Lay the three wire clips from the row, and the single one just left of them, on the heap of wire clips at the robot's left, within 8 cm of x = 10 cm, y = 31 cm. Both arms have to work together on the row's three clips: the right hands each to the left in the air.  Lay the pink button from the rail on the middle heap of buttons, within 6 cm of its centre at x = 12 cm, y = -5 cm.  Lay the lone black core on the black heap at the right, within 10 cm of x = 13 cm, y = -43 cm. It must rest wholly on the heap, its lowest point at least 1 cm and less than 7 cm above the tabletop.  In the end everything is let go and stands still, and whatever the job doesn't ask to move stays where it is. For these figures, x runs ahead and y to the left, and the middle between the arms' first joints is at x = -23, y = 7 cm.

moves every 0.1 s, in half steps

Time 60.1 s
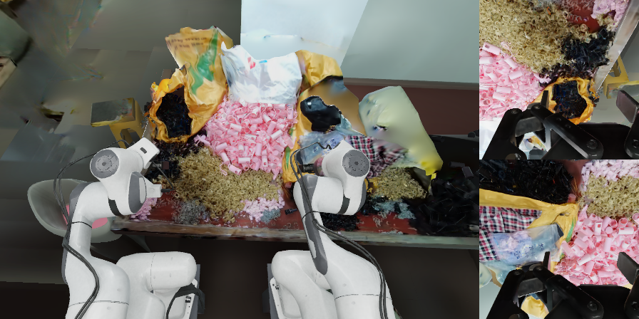C558 R577716374500589546400501497087e563670225 L425711374501587550400501499087e439671223

R500522500494502501488
R502542499487502501488
R503578501477504504491
R505602502471506504500
R508630503462508504500
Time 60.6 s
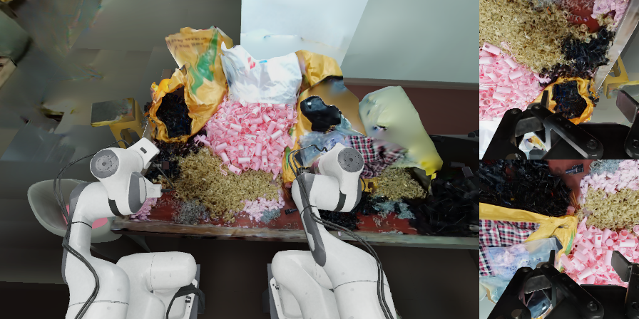C558 R576726373499593537400500498075e563665231 L425711374501587550400501499087e439671223

R511648506456510505500
R515660509453512504500
R518668511451512504500
R519666513451514504500
R520660515452514502500
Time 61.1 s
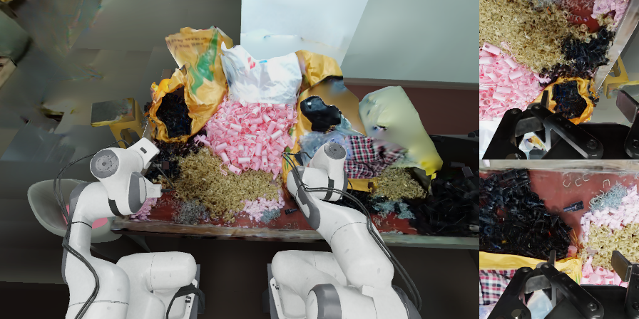C558 R577756371498600508400497503075e565650254 L425711374501587550400501499087e439671223

R519646518457512502500
R518634520459512501500
R516622521463510501500
R513610523465510500500
R510598522471510500500
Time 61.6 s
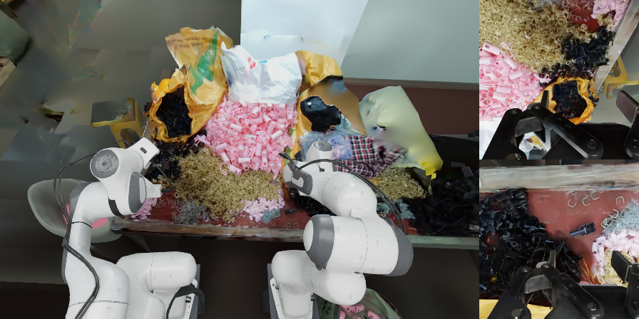C558 R579780371498599483400499508075e567643287 L425711374501587550400501499087e439671223

R505586522474510501500
R503572521478510501500
R500560520483508501500
R497546517487508501500
R496534515491506500500
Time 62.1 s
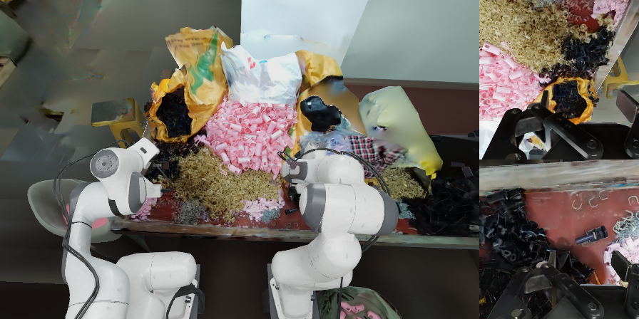C558 R581793372497596471401500510075e568646307 L425711374501587550400501499087e439671223

R493518514494506501500
R492506512
R492500510
R490496507
R491494504
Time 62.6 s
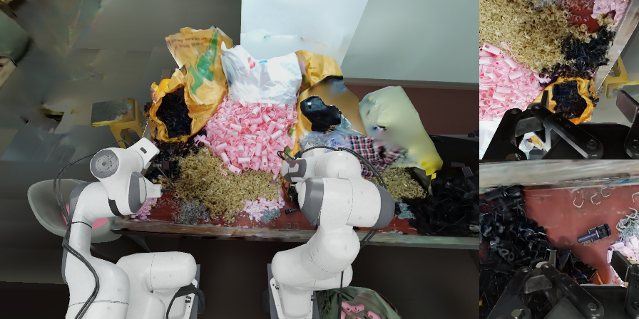C558 R581795373497595469401501511075e568647311 L425711374501587550400501499087e439671223

R491494504
R493494503
R494496501
R497496499
hold
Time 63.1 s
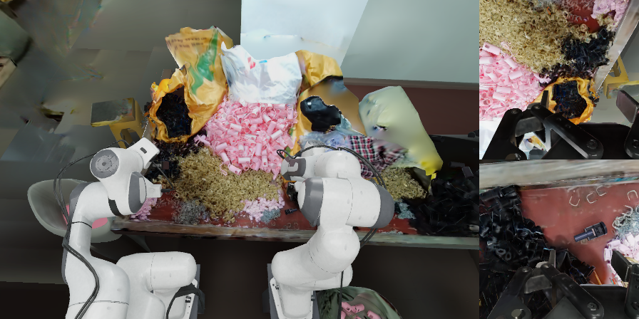C558 R580794374496595469401500513075e568647311 L425711374501587550400501499087e439671223

hold
hold
hold
R497502497503510497469
R495502494506522495469
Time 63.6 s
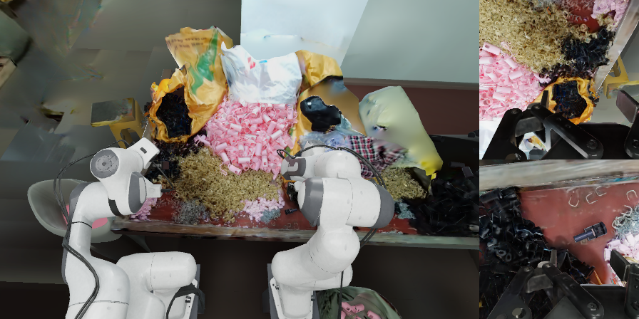C558 R580794374496595469401501516067e568647311 L425711374501587550400501499087e439671223

R489506490509540491472
R484508483514552487482
R481508478518566485491
R477508473521576484500
R476506471522580486500
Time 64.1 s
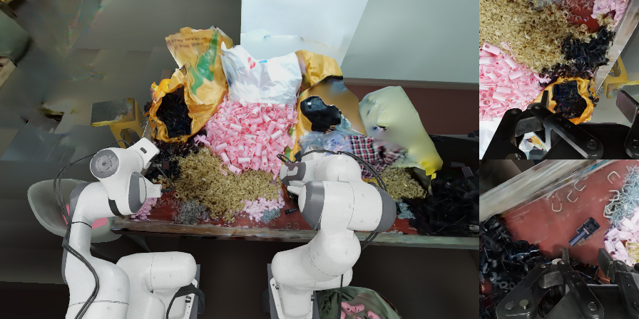C558 R578796372494597475412507547044e567646309 L425711374501587550400501499087e439671223

R476506471521580488500
R479506472520576491500
R480506476518570492500
R484506479516564493500
R485506482515558495500
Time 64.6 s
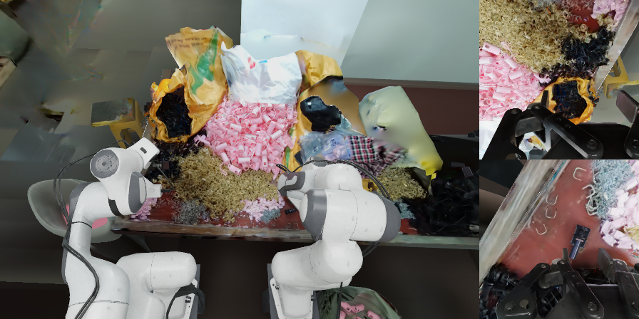C558 R574799368491599488448506585044e567645302 L425711374501587550400501499087e439671223

R489506485514550496500
R492506488513544499500
R493506490511536500500
R497506493510530498500
R498512495508518499500
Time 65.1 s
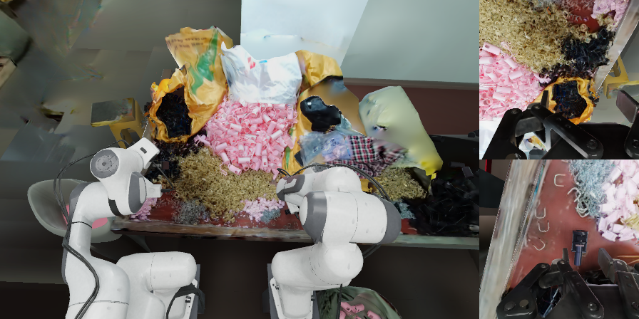C558 R572801367489599494472503596044e567645301 L425711374501587550400501499087e439671223

R498518496507510497500
R498526496505504498500
R500536496
R501542497
R504544498
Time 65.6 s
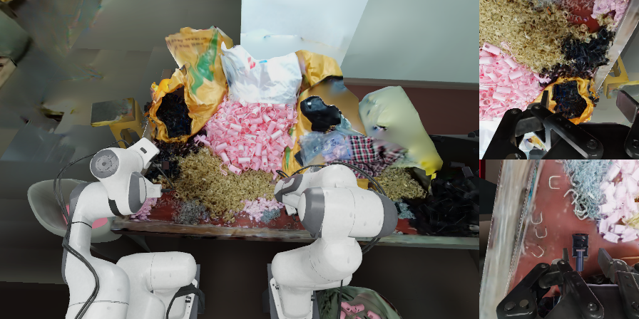C558 R571804367489599496477501597044e566645305 L425711374501587550400501499087e439671223

R505540498504496498500
R507536501504494498500
R508528503505494496500
R507522506505494496500
R507516506503494497500
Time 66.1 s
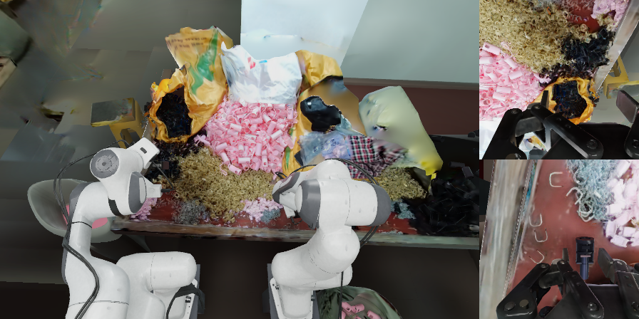C558 R571809366489599496477502597044e566647311 L425711374501587550400501499087e439671223

R507510506504494498500
R507508506504494498460
R507506506505494498460
R508504503505494498460
R507504501504496498469
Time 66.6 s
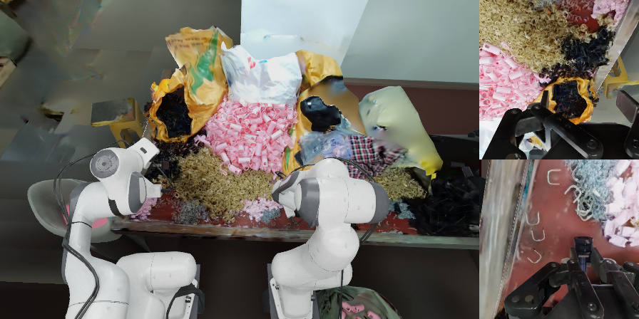C558 R572810367489599497476500597024e566648313 L425711374501587550400501499087e439671223

R505504498502496499476
R505504496501498497476
R503490497499500498476
R503476497
R507450490
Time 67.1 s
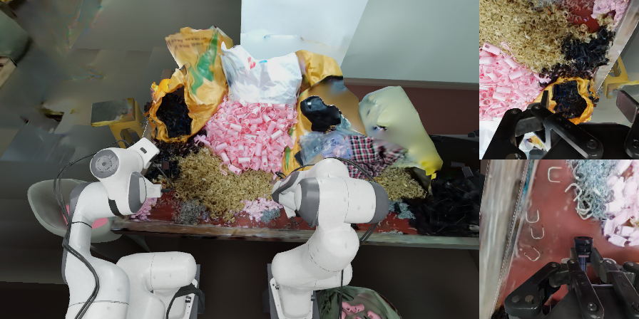C558 R572810367490599497474500596024e566647311 L425711374501587550400501499087e439671223

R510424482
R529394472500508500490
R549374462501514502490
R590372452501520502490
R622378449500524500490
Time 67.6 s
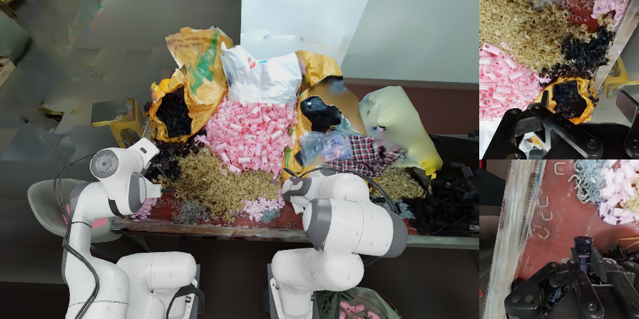C558 R581795366489599498478500598019e568644293 L425711374501587550400501499087e439671223

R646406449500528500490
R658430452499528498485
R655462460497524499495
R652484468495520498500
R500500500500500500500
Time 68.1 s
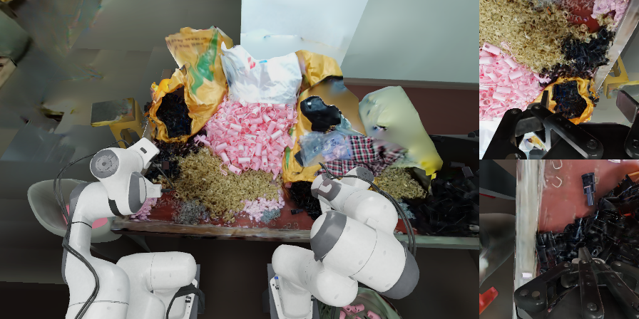C558 R605785361489599503494496600000e569643281 L425711374501587550400501499087e439671223

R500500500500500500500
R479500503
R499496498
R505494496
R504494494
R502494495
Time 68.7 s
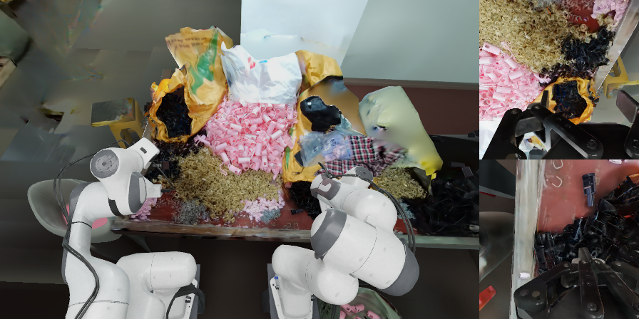C558 R605786362489599503492496600000e569643282 L425711374501587550400501499087e439671223

R502494495
R500494496
R498494496
R498496496
R498498496
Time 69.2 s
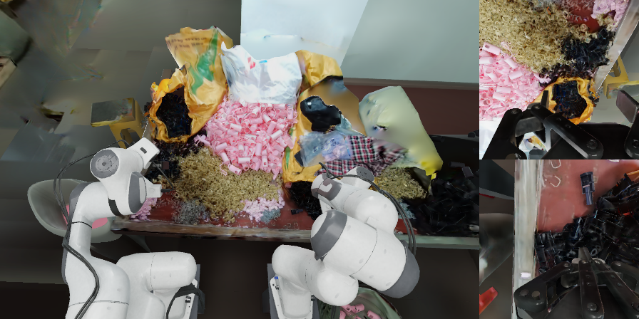C558 R606785362489599504494496600000e569643281 L425711374501587550400501499087e439671223

R498498496
R498500496
hold
hold
hold
hold
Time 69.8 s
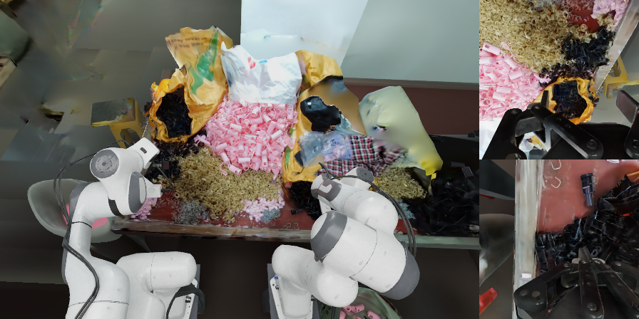C558 R605785361489599504494496600000e569643281 L425711374501587550400501499087e439671223

R478504501497498499540
R457510502497496499540
R427522509497492499540
R404534517497490499532
R400542526499490498523
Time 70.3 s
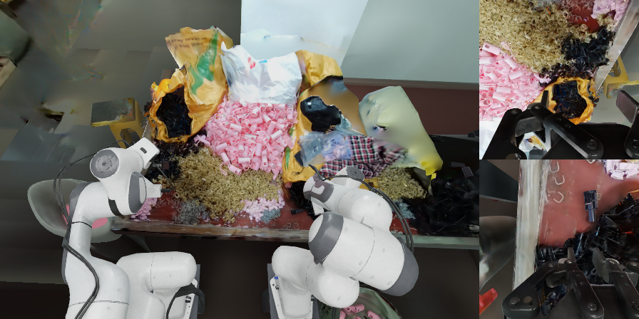C558 R596788361489599500490499599034e568643282 L425711374501587550400501499087e439671223

R403550529499492498515
R417554529500494500506
R429556528500494500500
R446554527
R456552524500498500500
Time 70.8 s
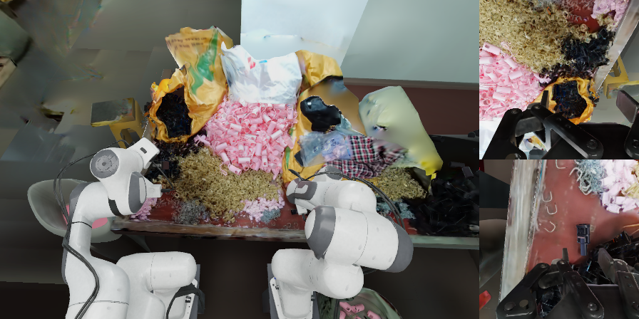C558 R582795364490599499484499599045e568643289 L425711374501587550400501499087e439671223

R470546520
R478540519500498500500
R486530517
R493522519
R496514520
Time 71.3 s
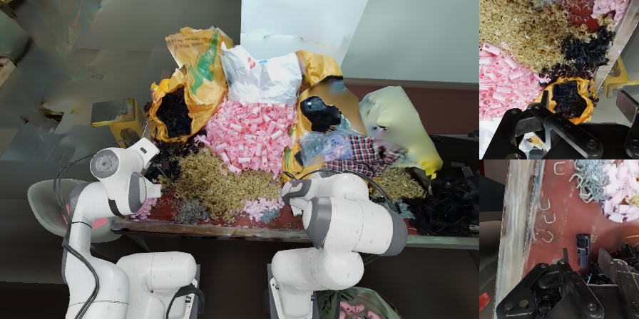C558 R579799364490599498484501599045e568644296 L425711374501587550400501499087e439671223

R497512519
R495510518
R497510517
R495510513
R498508510
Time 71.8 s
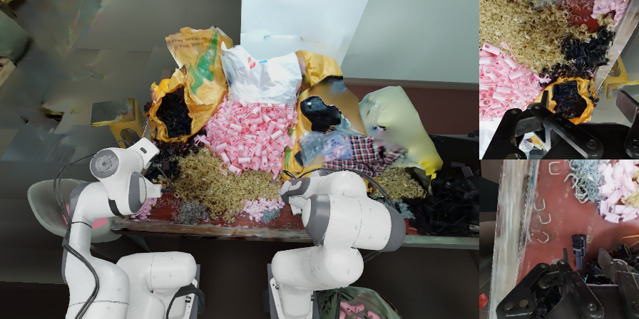C558 R578800366490599499484499599045e568644298 L425711374501587550400501499087e439671223

R500506504
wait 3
R499496498
R499496498
R499496498
R499496498
R499496498
R499496498
R499496498
R499504498
R499512498
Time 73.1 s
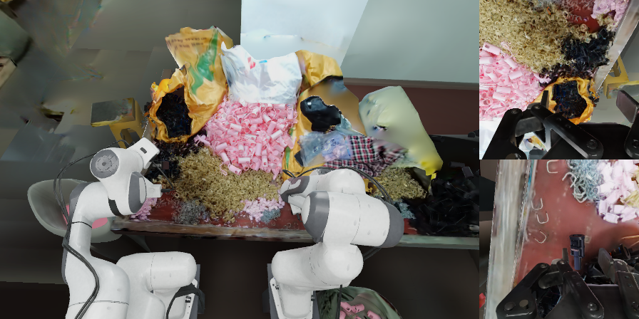C558 R578801367490599499484499599045e568645300 L425711374501587550400501499087e439671223

R499524498
R498536496
R500546496
R502550495
R503548497
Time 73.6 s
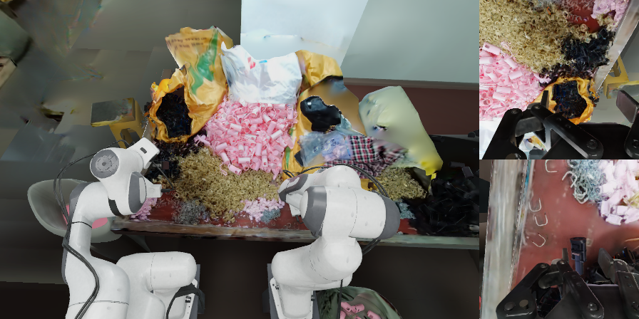C558 R578805367489599500484498599045e567645305 L425711374501587550400501499087e439671223

R502544499
R502536504
R502530505
R502522505
R502516505
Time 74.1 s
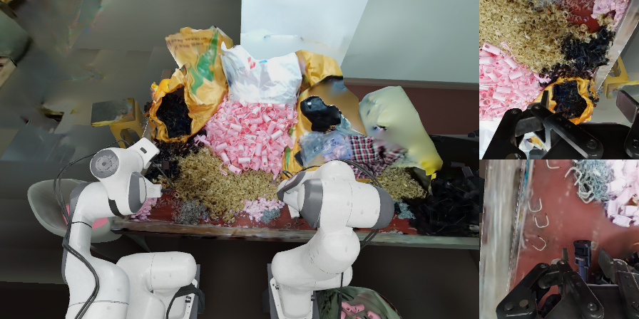C558 R578809366489599500484499599045e567647310 L425711374501587550400501499087e439671223

R502514505497500499460
R502512504497500499460
R502512504497500499460
R501510502497500499468
R501508502499500498476
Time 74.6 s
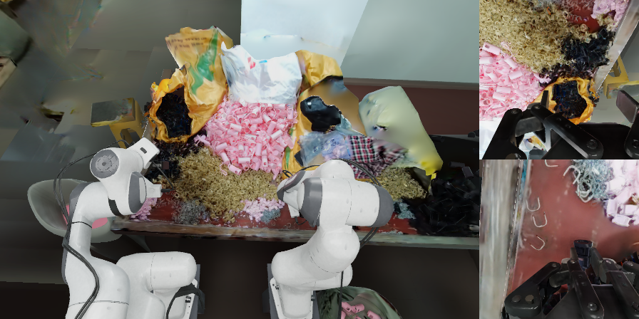C558 R578809367489599499484499599023e567647311 L425711374501587550400501499087e439671223

R500510500499500498477
R502496499497500499477
R502482499
R505454491
R508426483
R530390473501508502490
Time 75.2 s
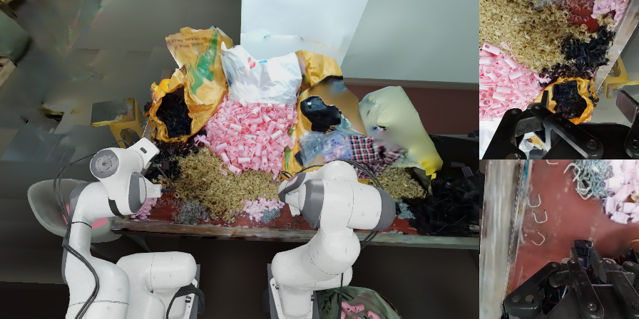C558 R579806367491600497482501598023e568646307 L425711374501587550400501499087e439671223

R552364463501514502490
R597362452503520501490
R632372442503522501490
R652408442502524499490
R657440449502522499490
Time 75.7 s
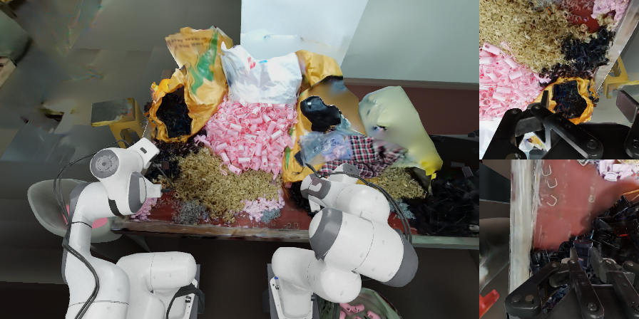C558 R599787363490599501495499600023e569643285 L425711374501587550400501499087e439671223

R647478460499518498490
R635504468496514500490
R615528477493512499490
R601544485493510499490
R576554494496508500490
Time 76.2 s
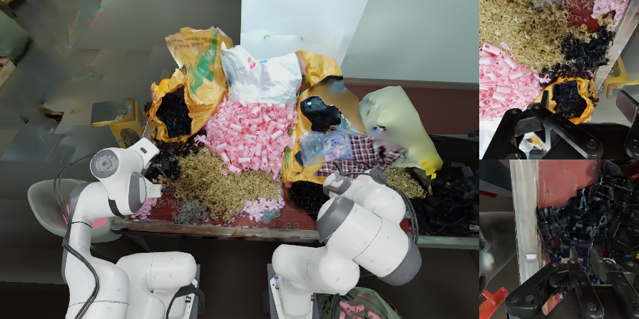C558 R620789360490599502505498600023e574644290 L425711374501587550400501499087e439671223

R559558500496508500490
R539550500
R525538502
R516520502
R508506503
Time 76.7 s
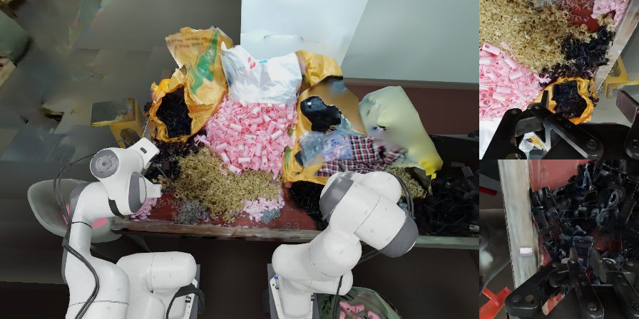C558 R627798360490600500508501600023e578646303 L425711374501587550400501499087e439671223

R503496503
R501492502
R498490501
R497492499
R497492499
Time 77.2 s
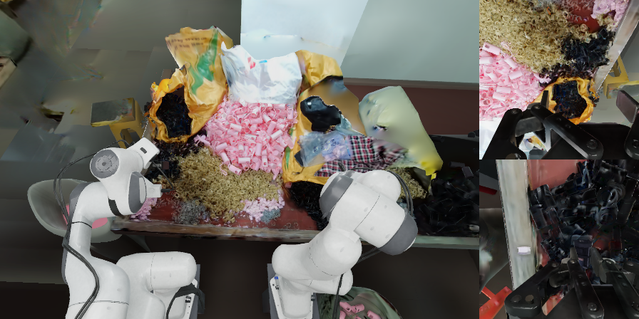C558 R627798360490600500508501600023e578647304 L425711374501587550400501499087e439671223

R497492499
R497492499
R498492496
R498494496
R498496495
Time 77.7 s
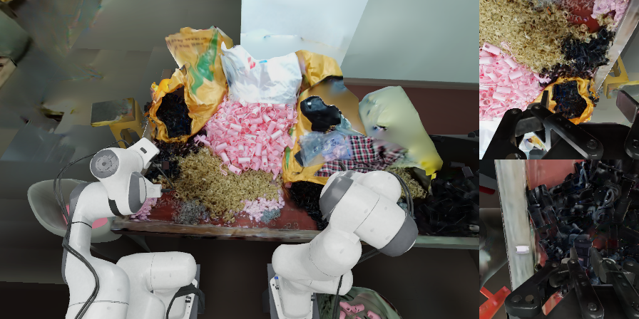C558 R627797361491600501508500600023e578646303 L425711374501587550400501499087e439671223

R497500493
R497500493
R498500495
hold
hold
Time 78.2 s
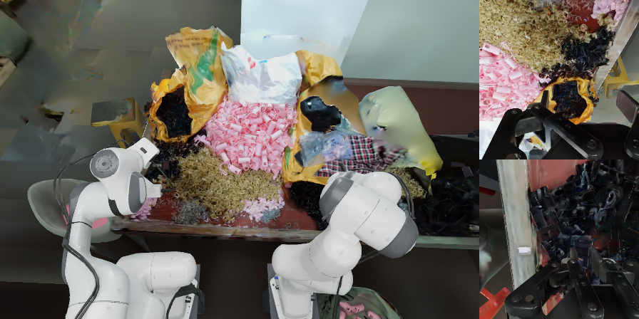C558 R627797360490600501508500600023e578646303 L425711374501587550400501499087e439671223

hold
hold
R501512497 L506504499498498495460
R501522497 L515510500496494491460
R502530499 L529520500494488481460
R504536500 L541528499490484474468
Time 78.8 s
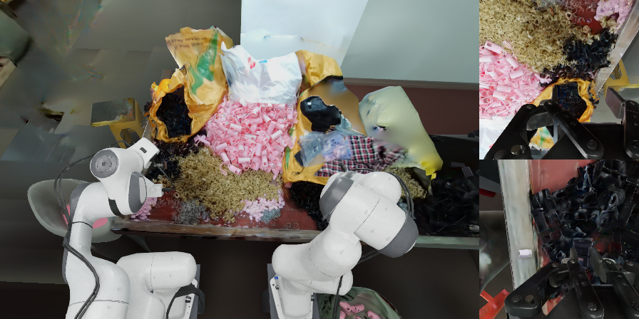C558 R626798360489599501508500600023e578646303 L426713374503587549400506496061e439670223

R508536503 L558538498484480465478
R509536505 L571544496479476459487
R508532507 L584552497474470452500
R509526509 L591556498470466448500
R509522509 L596560498467464447500
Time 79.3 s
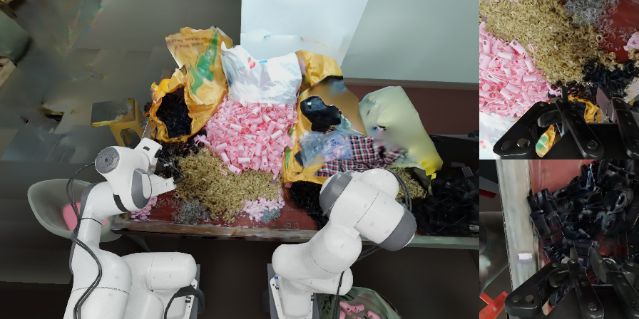C558 R625801359488599501508500600023e579647306 L438721373520589540407530477043e437667227

R510518508 L598562499464464446500
R510516508 L599562497463464447500
R510516507 L599560497459464448500
R510516508498500496520 L598560499457462449500
R510516507499500498520 L597558500455462450500
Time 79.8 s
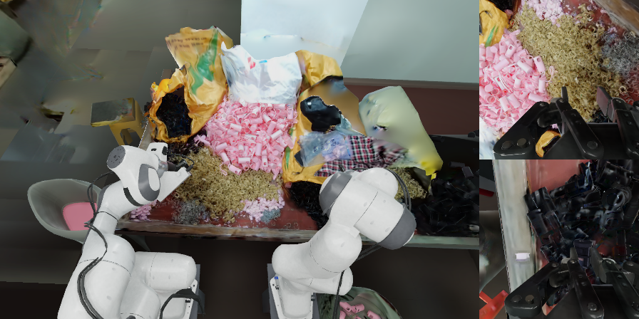C558 R626802360489599502508499600027e579648307 L456733372542587526430549449043e434659236

R508514503499500498520 L596558503454464453500
R507508501499500498512 L594558504453464453500
R505486502 L590558505454466457500
R502464504 L587558507453468460500
R490436502501498502469 L580554508455470463500
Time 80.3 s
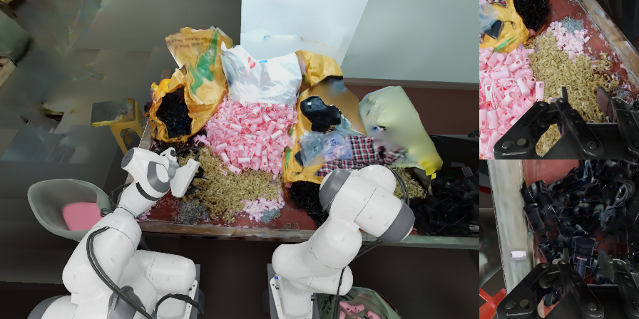C558 R627804360490600501507500600043e580649310 L471742370560579514455548425043e431652248

R477410497501498502469 L577552509454472466500
R446396492494480507472 L570548510456474470500
R419390486489462509482 L568544513458476471500
R391410482482442515491 L562538516460480474500
R375432480481430517500 L559534519462482475500
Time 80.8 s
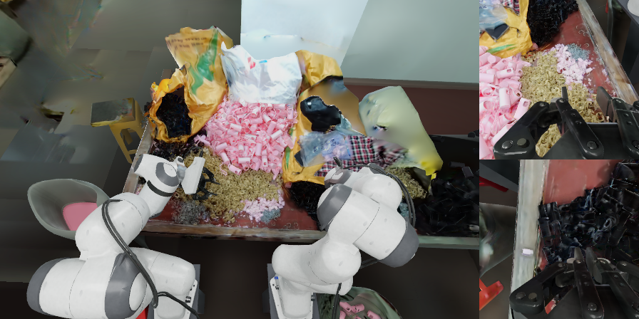C558 R617790361486599493486505599011e575645297 L485753369575567503477530407043e430646266

R372464479480422520500 L557530518464484479500
R379488476479422522500 L556526516466486478500
R394508474479426522500 L550522514469490481500
R407520474482430523500 L546518514469490481500
R422530478483438525500 L542516514473492484500
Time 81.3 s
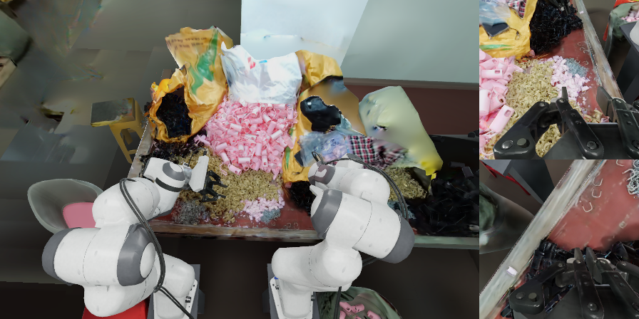C558 R596790359480595474441509580011e572645298 L493759369582558497488513402043e433644280

R430536481484444527500 L538512516476492485500
R443540486486450526500 L535510515481494487500
R451540489487454524500 L531508515483496488500
R460540490488462521500 L526504514487496491500
R467540491489468518500 L522502514488496492500
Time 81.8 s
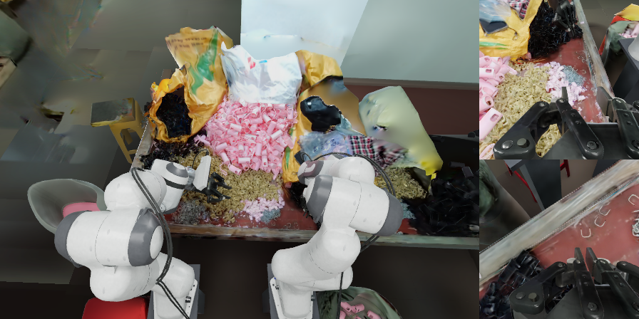C558 R586798356476589462419503558011e572647311 L498762369585553494491503400043e435643288

R474538492491480513500 L517496514492498493500
R480536494493488510500 L514492511495498494500
R487528495495494504500 L512490512496498495500
R490522498 L509490511
R494512501 L509490511
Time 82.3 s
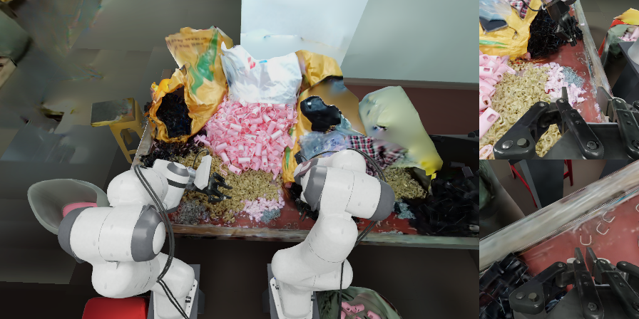C558 R583806355474586457415500552011e572651320 L499763370585552493492500400043e436643291

R495502502 L509490511
R496496502 L509492509
R497492503 L505496506
R496492502 L503498503
R496492502
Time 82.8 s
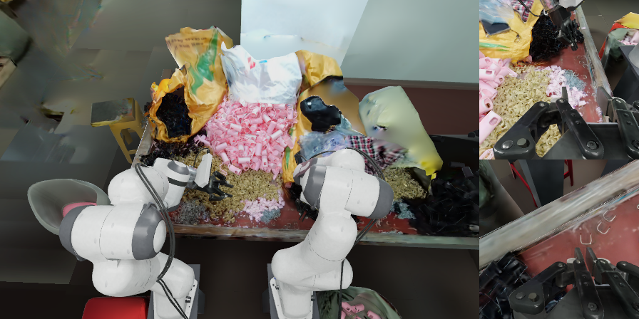C558 R583806355474586456414500551011e572652321 L500762371586550493493499400043e436643292

R496492502
R497492499
R499492498
R499494498
R499494498
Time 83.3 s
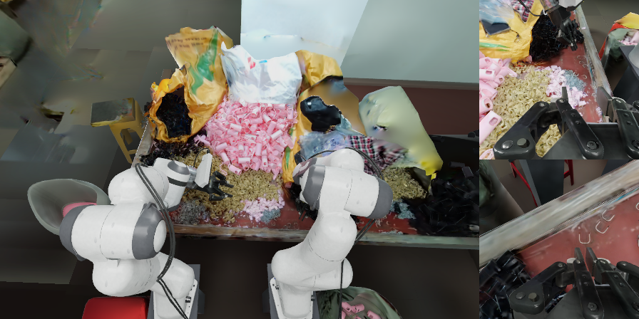C558 R583806356475587457414500551011e572651321 L500762371586550493493499400043e436643292

R498496496
R498498495
R497498493
R498500495
hold
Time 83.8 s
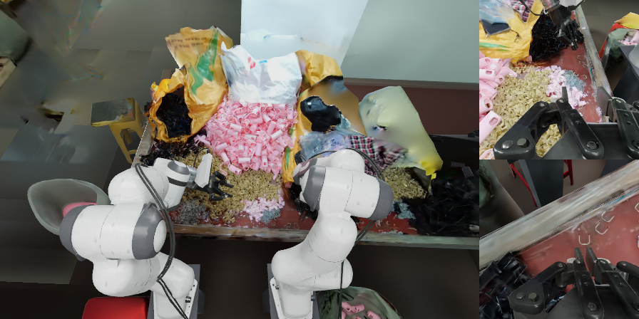C558 R583806355475587457414501552011e572651320 L500762371586550493493499400043e436643292

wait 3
R493504490
R486506480
R480510470
R477512469
R481510478504498498500
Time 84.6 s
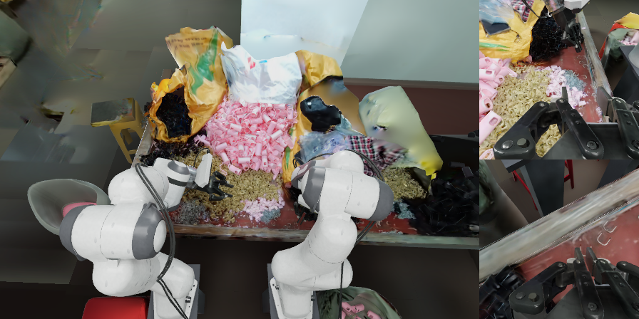C558 R580807350475586456414501552011e571651319 L500762371586550493493499400043e436643292

R486510484
R489510490
R491512495
R495514498
R496514502
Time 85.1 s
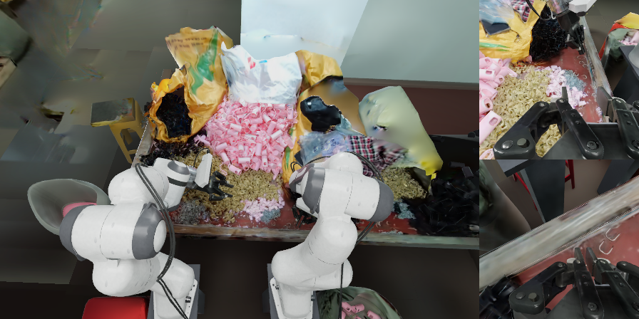C558 R579808348475586456414501551011e571650318 L500762371586550493493499400043e436643292

R497514503
R498514505
R498516505
R498516505
R500518504
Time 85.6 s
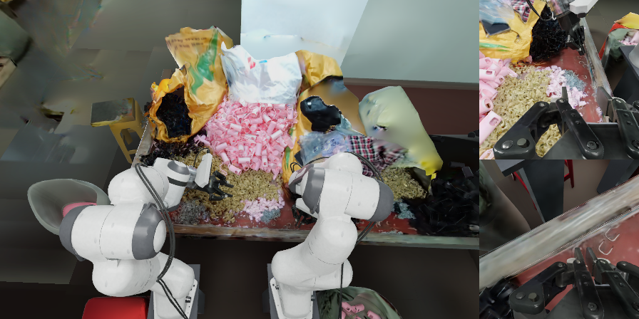C558 R579809348475587457414501552011e571650318 L500762371586550493493500400043e436643292

R500518504
R500518504
R500520504
R500520504
R502518504
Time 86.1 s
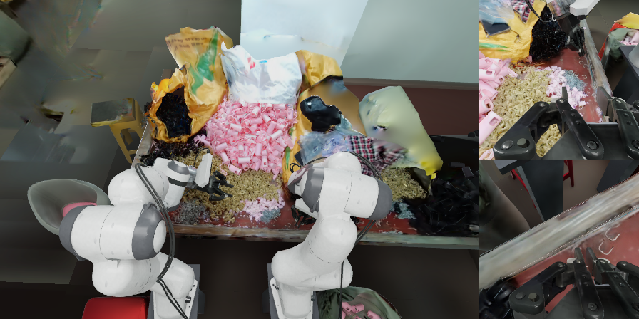C558 R578810348475587457414501552011e571651319 L500762371586550493493500400043e436643291

R503516503
R504512505
R502510505
R503508507
R503508507
